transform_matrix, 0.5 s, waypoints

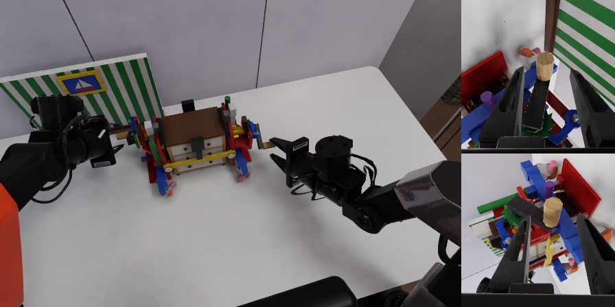R 387 -164 88, 85 34 -40, -43 1 -90, 41. L 509 176 93, 61 -36 -71, 76 0 65, 40. Camera 58 25 663, 51 -13 -85, -26 -97 0
right matrix: 0.305 -0.432 0.849 0.387 -0.939 0.014 0.345 -0.164 -0.161 -0.902 -0.401 0.088; gripper: 0.041
left matrix: 0.237 0.759 0.607 0.509 0.933 -0.004 -0.360 0.176 -0.271 0.651 -0.709 0.093; gripper: 0.040

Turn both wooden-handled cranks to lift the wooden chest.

right matrix: 0.298 -0.430 0.852 0.403 -0.941 0.018 0.338 -0.160 -0.161 -0.902 -0.400 0.080; gripper: 0.040
left matrix: 0.241 0.758 0.605 0.521 0.931 -0.005 -0.365 0.169 -0.274 0.652 -0.707 0.079
